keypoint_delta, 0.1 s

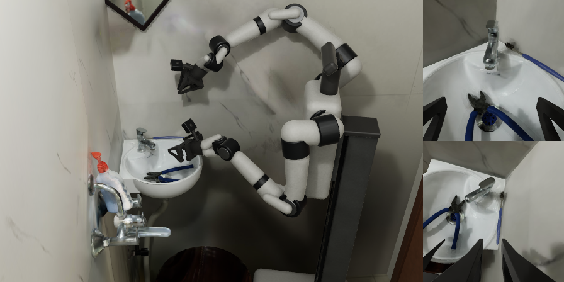R -117 898 1656, -64 77 9, -18 -27 95, 19. L -127 1083 1553, -76 31 57, 60 -1 80, 89. Camera 1181, 0 56 83, 100 0 0

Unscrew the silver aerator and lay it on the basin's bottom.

R500500500501501496499499504 L497510511467495463520493524
